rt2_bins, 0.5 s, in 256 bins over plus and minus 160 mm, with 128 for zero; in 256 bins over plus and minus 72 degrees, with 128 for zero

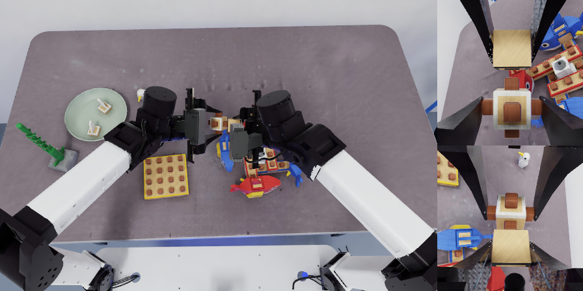R 334 -44 236, 52 51 -68, 80 0 60, 31. L 350 2 216, 36 -79 -50, -80 2 -60, 53. Camera 2 5 866, 41 -1 -91, 0 -100 1

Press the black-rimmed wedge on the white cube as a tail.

0 128 128 128 128 128 128 255 125 122 132 128 128 128 219
